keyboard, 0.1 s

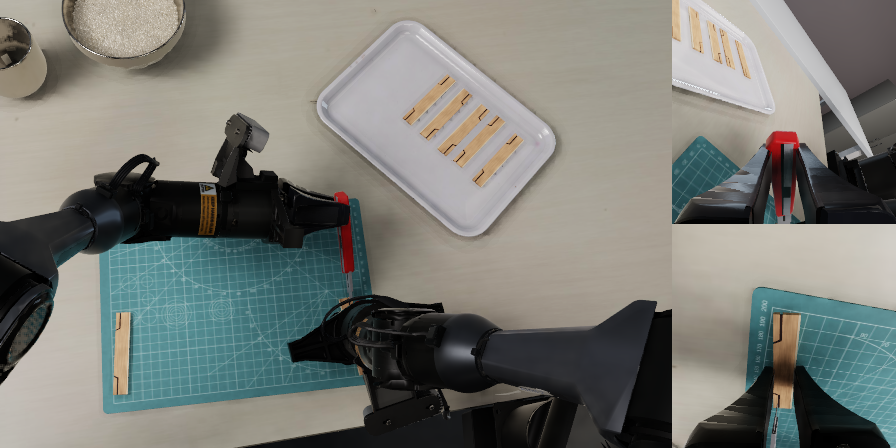R 110 833 172, -5 97 22, -97 1 -26, 13. L 77 767 289, 97 22 8, 23 -77 -60, 16. Camera 850, 10 94 33, 99 -10 0

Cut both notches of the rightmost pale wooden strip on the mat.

R> x13 L> r2 w2 x16
